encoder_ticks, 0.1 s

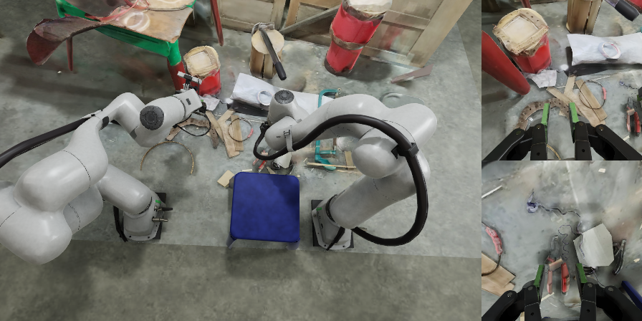R joints 42 1 0 -151 3 150 69, 309 -143 94, -5 0 -100, -48 -88 2, 47. L joints -27 -46 -9 -171 19 164 -32, 359 181 327, 64 -21 -74, -31 -95 0, 30. Camera -232 3 1274, 35 0 -94, 4 -100 2
2522,2054,2046,325,2082,3753,2836,47,1742,1519,1944,105,2266,3920,1678,30

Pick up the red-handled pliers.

2527,2081,2052,331,2113,3789,2836,47,1742,1519,1944,105,2266,3920,1679,30
